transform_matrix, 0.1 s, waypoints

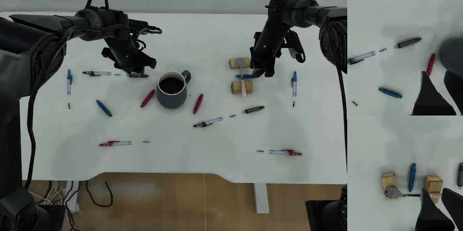R 431 -220 75, -9 9 -99, -99 -7 8, 27. L 407 125 112, 9 -15 -98, -33 -94 11, 29. Camera -62 24 826, 42 0 -91, -1 -100 0
right matrix: 0.067 -0.994 -0.086 0.431 -0.994 -0.075 0.085 -0.220 -0.091 0.079 -0.993 0.075; gripper: 0.027
left matrix: 0.938 -0.333 0.095 0.407 -0.318 -0.937 -0.148 0.125 0.138 0.109 -0.984 0.112; gripper: 0.029

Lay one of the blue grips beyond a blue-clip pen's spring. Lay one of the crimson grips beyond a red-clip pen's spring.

right matrix: 0.011 -0.993 -0.121 0.453 -0.991 -0.027 0.133 -0.223 -0.135 0.119 -0.984 0.086; gripper: 0.028
left matrix: 0.891 -0.445 0.084 0.379 -0.428 -0.888 -0.168 0.114 0.149 0.114 -0.982 0.098; gripper: 0.028
